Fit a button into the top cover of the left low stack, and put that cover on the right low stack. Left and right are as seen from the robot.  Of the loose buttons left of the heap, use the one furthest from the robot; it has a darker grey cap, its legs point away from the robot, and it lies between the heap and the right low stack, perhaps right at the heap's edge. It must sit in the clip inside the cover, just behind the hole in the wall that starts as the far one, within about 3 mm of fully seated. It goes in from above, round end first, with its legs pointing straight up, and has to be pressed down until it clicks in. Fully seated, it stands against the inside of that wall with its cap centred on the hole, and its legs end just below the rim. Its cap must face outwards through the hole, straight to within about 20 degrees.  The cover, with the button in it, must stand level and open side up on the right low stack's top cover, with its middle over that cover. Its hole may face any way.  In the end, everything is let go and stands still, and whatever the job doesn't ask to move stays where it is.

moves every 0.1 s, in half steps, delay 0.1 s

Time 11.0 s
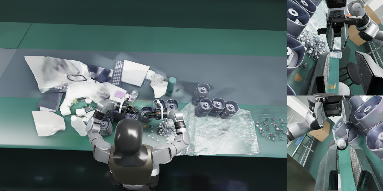C558 R506741366400506499504574568015e561734325 L501735368597521485503434425032e437732340

R498482504506500504490 L498502504
R498480504506500504490 L498502504
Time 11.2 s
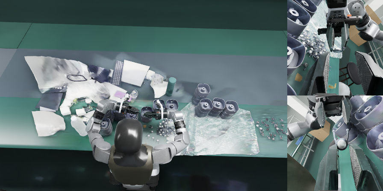C558 R506741366400506499503573568015e561734326 L501735369597521485503434425032e437732340

R498482504506500504490 L498500504
R498488502
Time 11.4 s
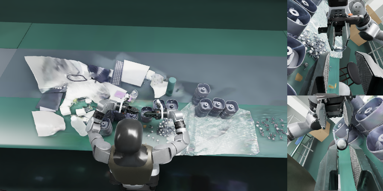C558 R506740366400505499503572569014e561734326 L501735369597521485503434425032e437731340

R500492502
R500494500
